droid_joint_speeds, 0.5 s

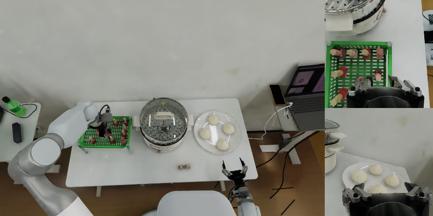R joints -107 69 50 118 12 -4 -7, 389 -383 174, 95 -2 -32, 7 -96 25, 90. L joints 117 56 -49 -77 -59 1 54, 527 306 232, 0 -15 -99, -100 5 -1, 38. Camera 76 37 1348, 49 -3 -87, -3 -100 1

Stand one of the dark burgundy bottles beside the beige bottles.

[0.00, 0.00, 0.00, 0.00, 0.00, 0.00, 0.00, 0.00, 0.02, -0.02, 0.01, 0.08, 0.02, -0.06, 0.05, 0.57]
